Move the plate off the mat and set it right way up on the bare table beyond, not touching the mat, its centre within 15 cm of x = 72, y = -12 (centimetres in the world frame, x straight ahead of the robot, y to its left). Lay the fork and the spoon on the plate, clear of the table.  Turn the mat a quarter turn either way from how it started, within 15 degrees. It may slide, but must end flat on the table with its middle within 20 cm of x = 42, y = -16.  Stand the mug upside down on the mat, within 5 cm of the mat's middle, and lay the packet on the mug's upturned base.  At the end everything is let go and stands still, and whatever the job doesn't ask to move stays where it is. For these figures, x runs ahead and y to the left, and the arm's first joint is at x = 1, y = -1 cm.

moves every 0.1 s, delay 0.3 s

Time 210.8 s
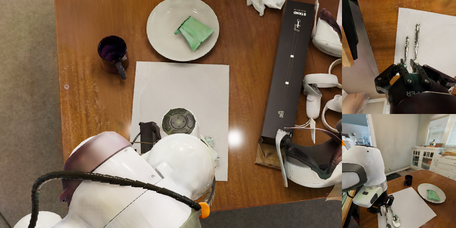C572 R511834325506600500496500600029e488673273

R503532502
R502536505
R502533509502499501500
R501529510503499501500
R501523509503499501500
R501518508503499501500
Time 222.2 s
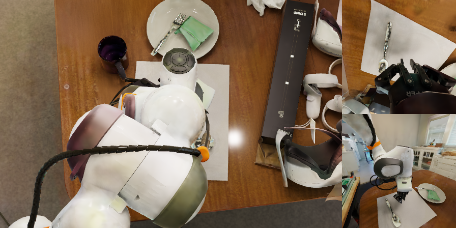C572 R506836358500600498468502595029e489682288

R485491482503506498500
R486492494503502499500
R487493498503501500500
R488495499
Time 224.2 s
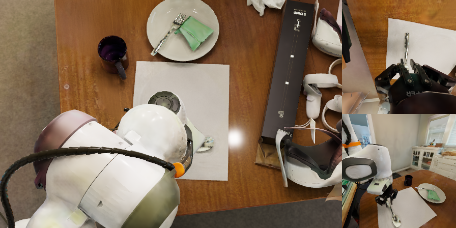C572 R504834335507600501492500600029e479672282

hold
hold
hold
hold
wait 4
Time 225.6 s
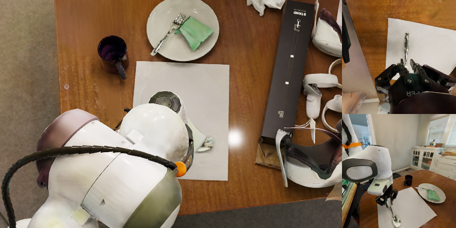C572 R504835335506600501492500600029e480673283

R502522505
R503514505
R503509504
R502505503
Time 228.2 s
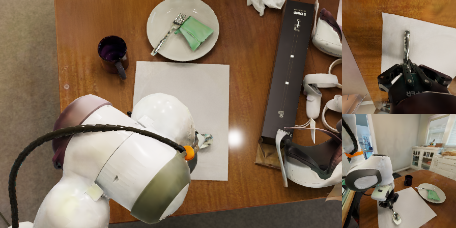C572 R504842338506600503491498600011e483679290

R501487492497499500490
R501491493497499500490
R502492494497499500490
R502492494
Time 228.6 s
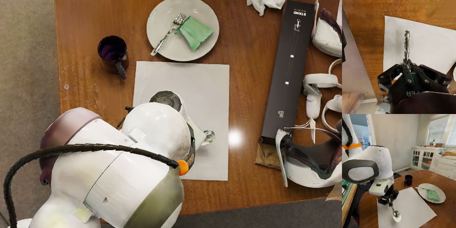C572 R504835337507600503492498600011e481674284

R502492496
R502494497
R501496498
hold
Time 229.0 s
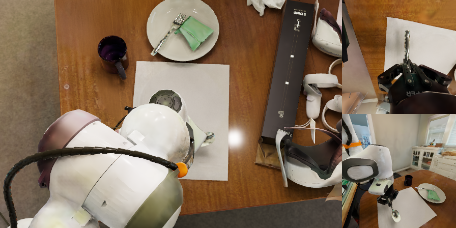C572 R504834336506600501491499600011e480673282

hold
hold
hold
hold
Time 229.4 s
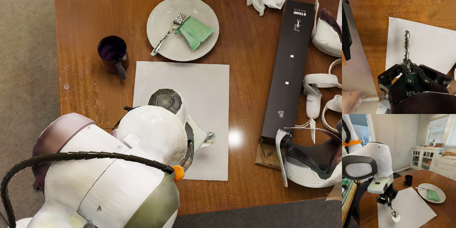C572 R505832335507600500491500600011e479672281

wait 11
R498500518500495500490
R496499535500490501490
R493497561499482502490
R492497579498476502490
R492498592498473503490
R492499598498471503490
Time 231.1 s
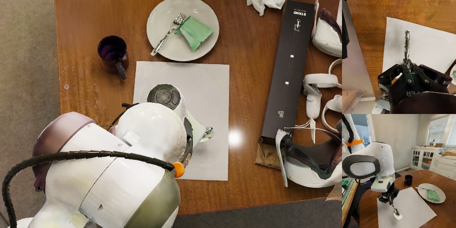C572 R503832340506600501485500599011e480673282

R493502600498471504490e520540540
R493503601497470504490e518546544
R492505602497470504490
R490505603497470504490
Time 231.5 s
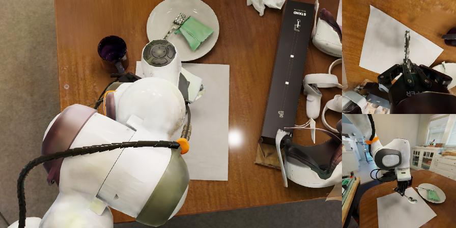C572 R500829366505600501458501591011e482678289

R491505604497470504490
R492506604497470503490
R494509595497473503490
R496512587498477503490
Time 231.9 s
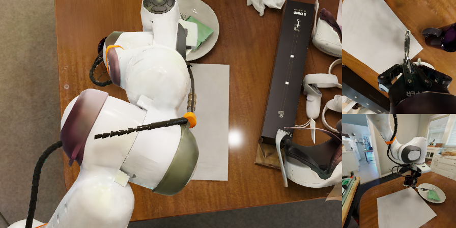C572 R496826395502600500432501574011e486690300

R499526564498484502490
R502538545499489501490e484569534
R504542527499494500490
R506539516499497499490
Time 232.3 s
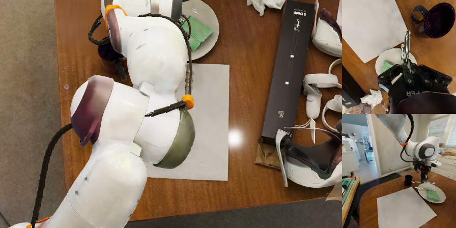C572 R493825418499600498416500554011e486706312

R506529510
R506520508
R506512507
R505508506
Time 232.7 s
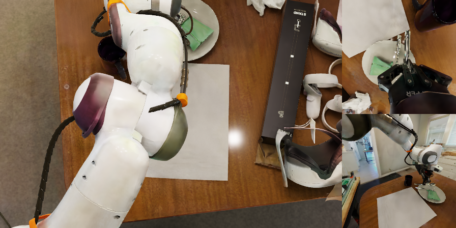C572 R492837427497600497412498547011e483722319

R504505505
R504504504
R504503503499499497514
R504503502499499497512
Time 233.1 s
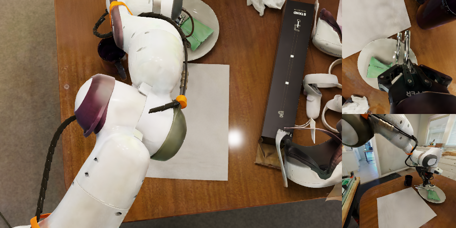C572 R492840428496600497412498547011e483726321

R504503502499499497511
R504503501499499497500
R503503501
R502502501
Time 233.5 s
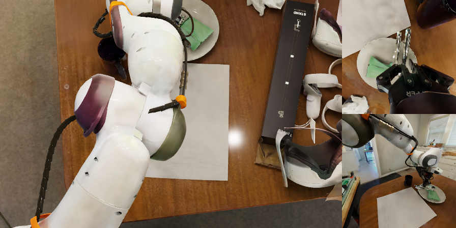C572 R492841429496600497412498547019e483726321

R501502501
hold
hold
hold
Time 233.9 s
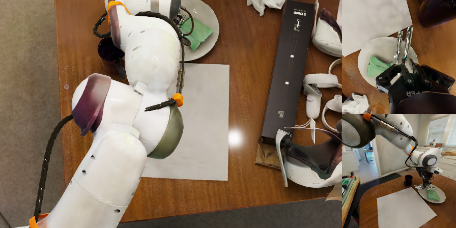C572 R493841429499600497411500546022e481727321

hold
hold
hold
hold
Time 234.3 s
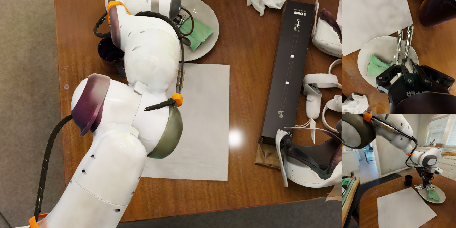C572 R494842429499600496411501546022e481728322

hold
R500487499
R500475499
R500461495
R499450489500498501500
R497456467500495501518
R495467446499492500518
R494480419499488500515
R492489401501486499506
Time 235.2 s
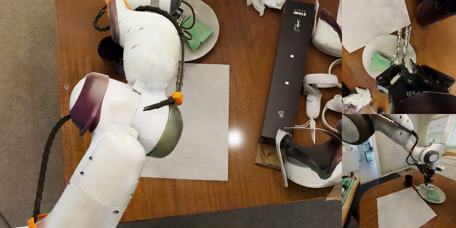C572 R494833430499600498411500546024e482723320

R489493388502484499500e507410439
R485495379502482498500e498413437
R472500375501481498500
R462504376501482498500
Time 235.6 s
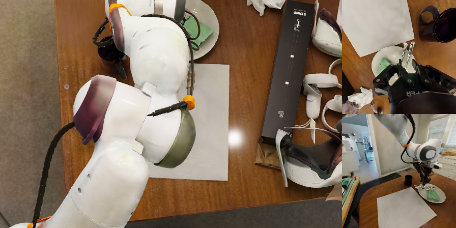C572 R494828418497600497408499539041e486709313

R455507389502482497500
R451508400503483497500
R456506420503486497500
R464503436503489498500
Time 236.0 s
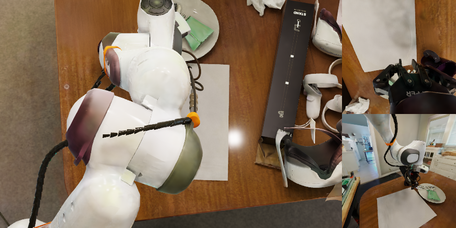C572 R489831386497600497402498521040e487689299

R478497458503494498500
R488494475504497498500
R494491486504499498500
R496491491503499498500
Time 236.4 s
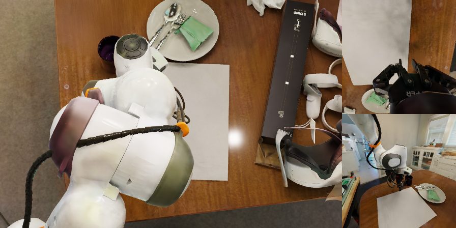C572 R477836364498600497400498507040e483682293

R495492493503499498500
R494493493503499498500
R495494492
R496496493
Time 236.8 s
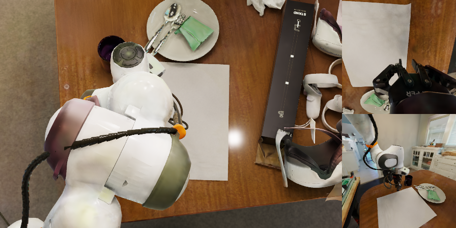C572 R476836361498600498400498505040e482680292

R499497496
hold
hold
R500501502
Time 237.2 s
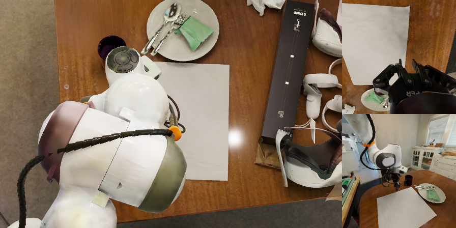C572 R475834360500600500400500504040e481678291

R500502502
R499502502
R499502502
R499502502
R499502502
R499502502
R499502502
R499502502
R499502502
R500502502
R500501502
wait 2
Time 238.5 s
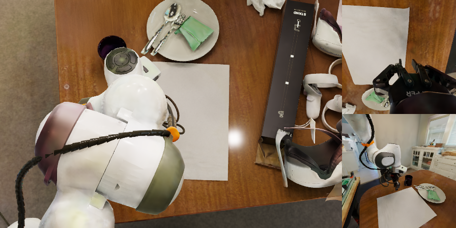C572 R475834359500600500400500504040e480677290

hold
hold
hold
R500508498
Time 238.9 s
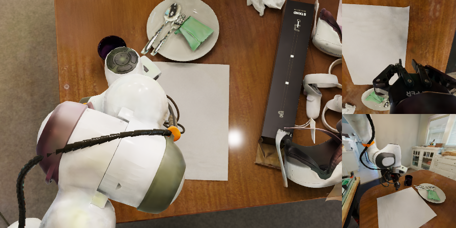C572 R475834360500600500400500504040e480678291

R499516497
R498523498
R497526500
R498524501
R499520502
R499516503
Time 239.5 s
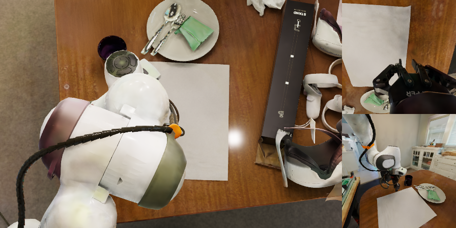C572 R475837359501600500400501504040e481679292

R500513503
R500510503
R499509503
R499509502
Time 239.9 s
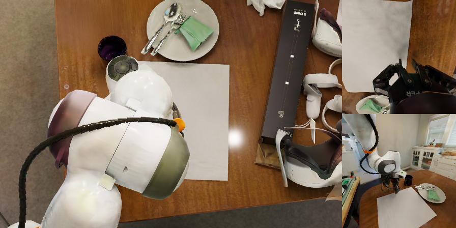C572 R475844358500600499400500504040e482684297

R499507502
R499506502
R500504502
R500502502
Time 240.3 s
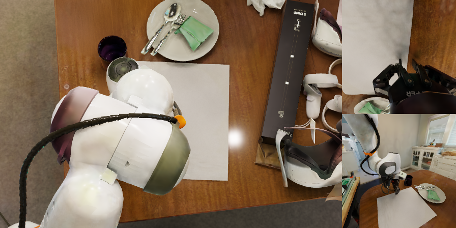C572 R475847359500600499400500504040e482686299

hold
hold
R499500501500500500460
R499500500500499500460
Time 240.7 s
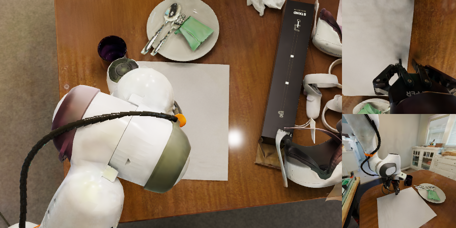C572 R475848359500600499400500504040e483687300

R500500500500499500463
R499501499500500500473
R499501497500500500481
R500501496499500500491
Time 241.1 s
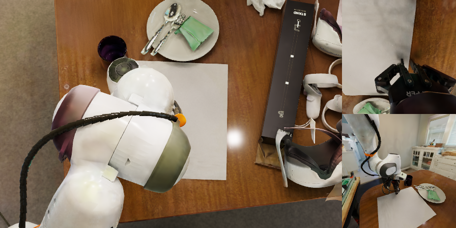C572 R475848359500600500400500504023e483687300

R501501496499500500492
R500501497499500500492
R500501497
R500501497
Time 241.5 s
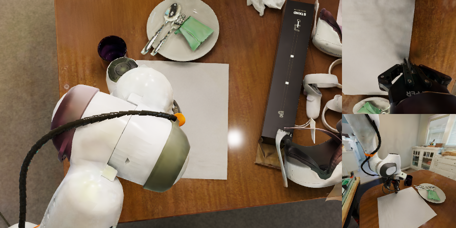C572 R474848360500600501400500504009e482687300

R500501497
R500501497
R500501497
R500501497
R500501497
R500501497
R500501497
R500501497
R500501497
R500501497
R497497496499505500492
R494492495499511500492
R491492495499520500492
R489493496499527500492
R491493499500532500492
R495493503500534500492
R502493507501535500492
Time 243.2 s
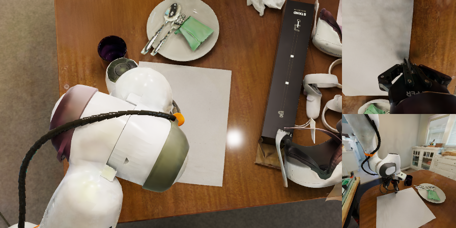C572 R474847359500600500401500512009e482687300

R507493510501536499492
R514494514501536499492
R518494518502536499492
R523494521502536499492
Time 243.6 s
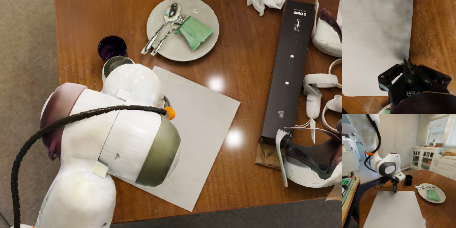C572 R472847359499600498412500547009e478686302

R526494523502536499492
R529494524502536499492
R530496524501536499492
R533497522501536500492
